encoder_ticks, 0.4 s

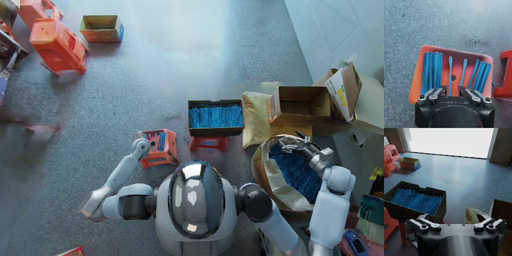R joints -127 53 110 121 50 -35 -52, 293 -459 733, 76 30 -58, 36 -93 -1, 104. L joints 66 -41 -9 -114 -100 38 -64, 348 300 372, 29 5 -96, 23 -97 2, 24. Camera 46 3 1677, 30 1 -95, -2 -100 -1
598,2647,3301,3429,2623,1655,1455,104,2803,1580,1950,756,906,2485,1315,24

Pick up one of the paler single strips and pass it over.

598,2647,3301,3429,2623,1655,1455,104,2751,1603,2024,794,892,2449,1331,23
